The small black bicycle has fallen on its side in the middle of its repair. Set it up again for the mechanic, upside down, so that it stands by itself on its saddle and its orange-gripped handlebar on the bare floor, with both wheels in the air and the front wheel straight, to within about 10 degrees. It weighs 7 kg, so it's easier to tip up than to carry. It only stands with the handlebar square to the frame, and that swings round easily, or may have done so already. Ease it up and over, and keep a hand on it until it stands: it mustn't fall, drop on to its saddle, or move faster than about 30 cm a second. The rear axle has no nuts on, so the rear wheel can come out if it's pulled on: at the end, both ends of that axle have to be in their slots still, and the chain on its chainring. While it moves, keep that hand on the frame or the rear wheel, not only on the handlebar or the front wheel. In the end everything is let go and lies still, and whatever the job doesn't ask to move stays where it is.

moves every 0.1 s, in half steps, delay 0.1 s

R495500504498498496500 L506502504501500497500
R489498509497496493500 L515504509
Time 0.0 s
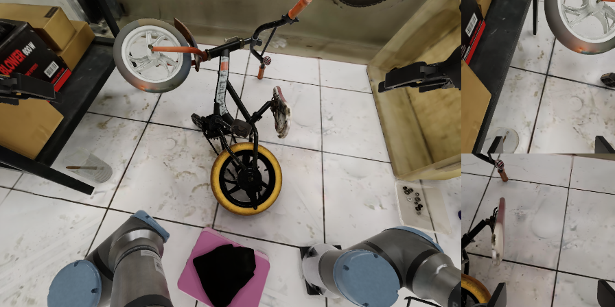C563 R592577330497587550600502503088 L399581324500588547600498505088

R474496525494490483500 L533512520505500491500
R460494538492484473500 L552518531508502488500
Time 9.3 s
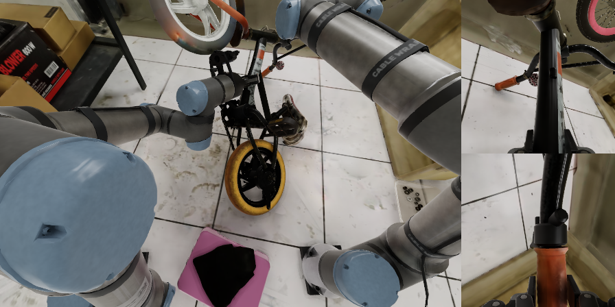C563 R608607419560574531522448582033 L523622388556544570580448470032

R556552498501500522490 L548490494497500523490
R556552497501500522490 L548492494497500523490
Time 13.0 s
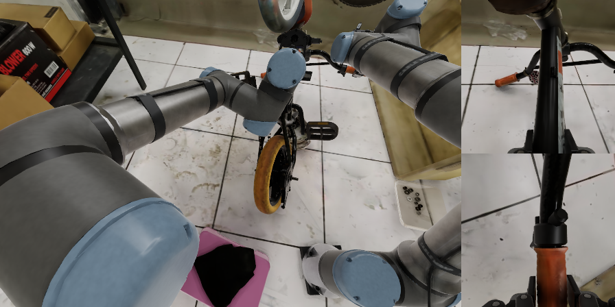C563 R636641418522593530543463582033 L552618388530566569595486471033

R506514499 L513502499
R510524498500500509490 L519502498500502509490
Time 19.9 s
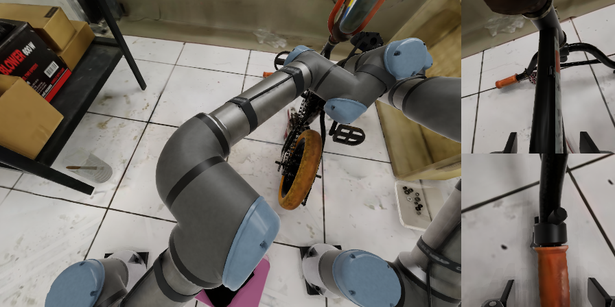C563 R646683418476593528557490581076 L584622390495575566590531470064

hold
hold
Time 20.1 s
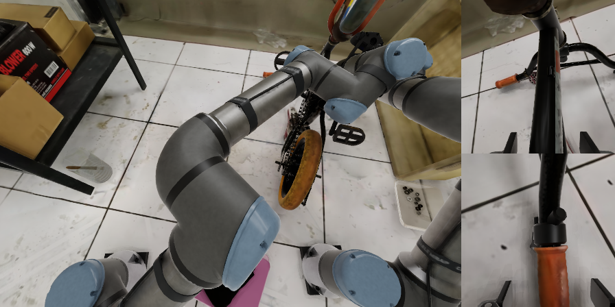C563 R646682418476593528557490581078 L584622390495575566590531470064

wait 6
L501496497
R500498500 L501490493
R500494500 L503476483
R501490497 L504462474
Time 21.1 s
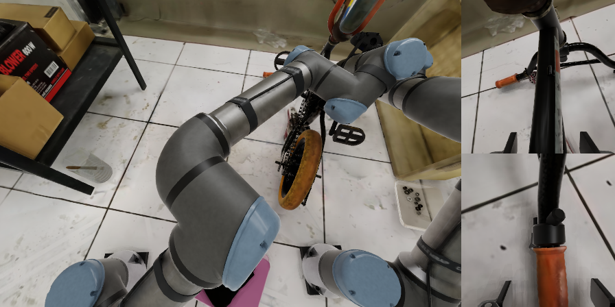C563 R646682419476593528557490581078 L584622389495575566590532470064

R501482497 L504438461
R501474497 L503420450
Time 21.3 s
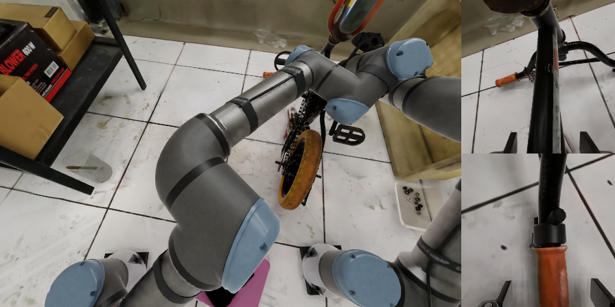C563 R646682418476593528557491581078 L584620387495575565590532470064

R503460497502500499510 L501402436
R505450496502500499510 L497390427
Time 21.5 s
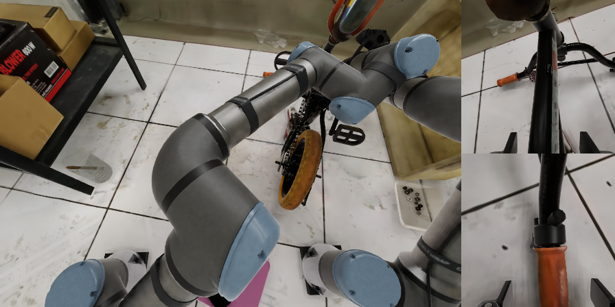C563 R646681418476593528557491581078 L584616384495575565590532470064

R507436490502500499510 L489376413496500495500
R508426488500500500510 L479370402490502493500
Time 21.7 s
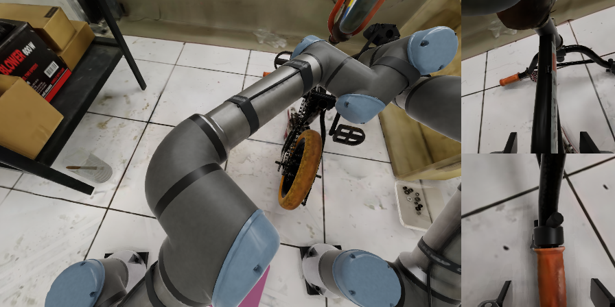C563 R646678418476593528557490581086 L584609380495575565590531470064

R508418483 L465370395479504488500
R509414481 L455370388468508482500
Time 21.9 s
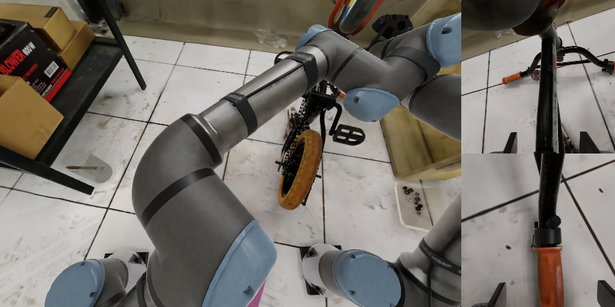C563 R647674417476593528557490581088 L583602374497577564591529469064

R508414479 L438376390456510476525
R507416477 L424382392447510471525
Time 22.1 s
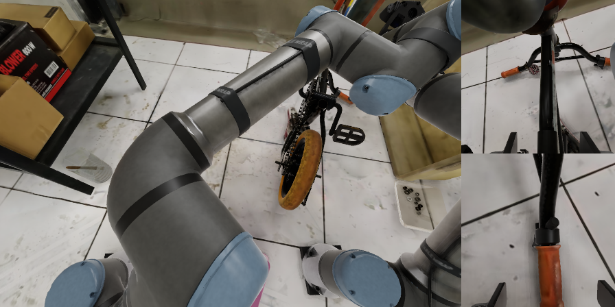C563 R647669416476593528557491581088 L580594367501582558591524466064

R506426480 L407392397445512470525
R507436481 L393400401444512469525
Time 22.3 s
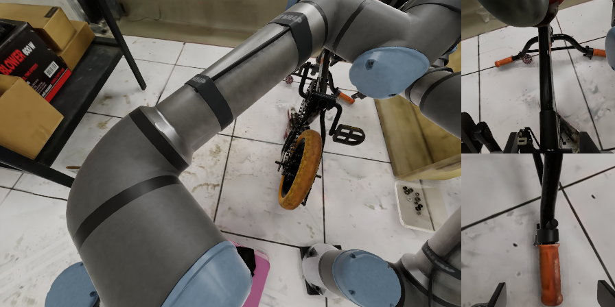C563 R647664414476593528557491582088 L576588361507587548591514462071

R505454487 L388414413453510473517
R504468489 L385426423461508476500
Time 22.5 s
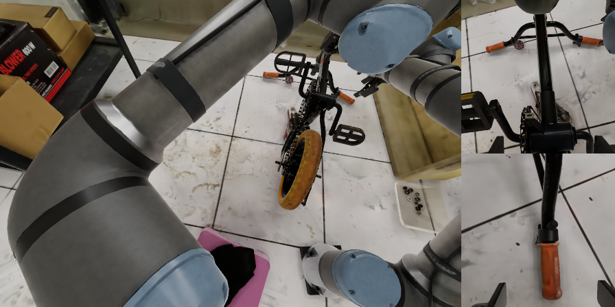C563 R648661413476593528557491582088 L569582356513592537591504458088

R502480495 L393440439472506482500
R501486497 L403452452481504487500
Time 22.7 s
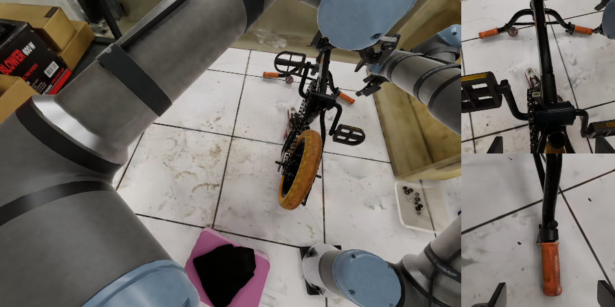C563 R648659413476593528557491581088 L562578351518594530590496457088

R501492497 L422466465488502492500
R502494499 L441474477494502496500
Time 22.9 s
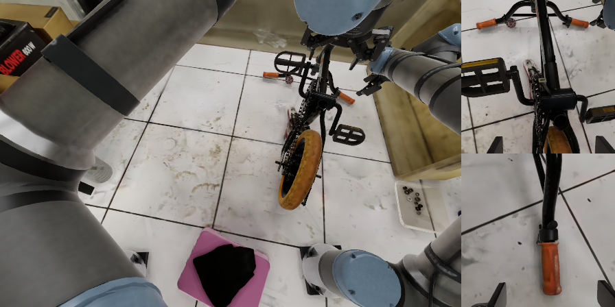C563 R648659413476593528557491581088 L557576349521594526590492456088

R502496499 L462484484
L476488491
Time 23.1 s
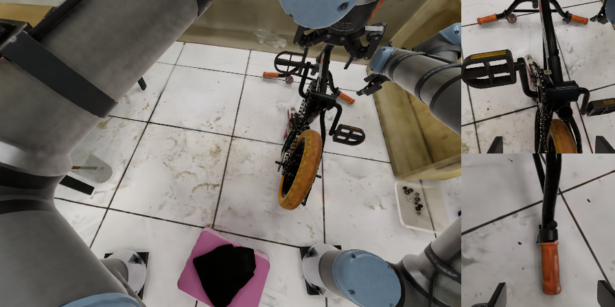C563 R648658413476593528557490581088 L554575347521595525590491456088

L487492495
L494494496
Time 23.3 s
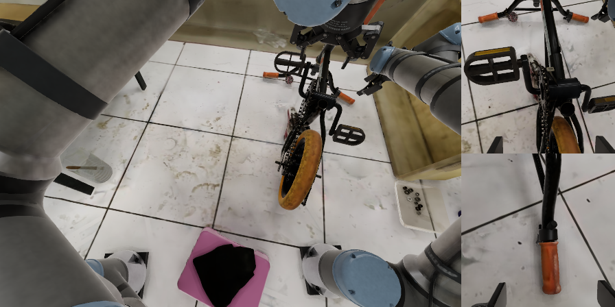C563 R648658413476593528557490581088 L552574347521595524589491456088

L497494497
L497494499
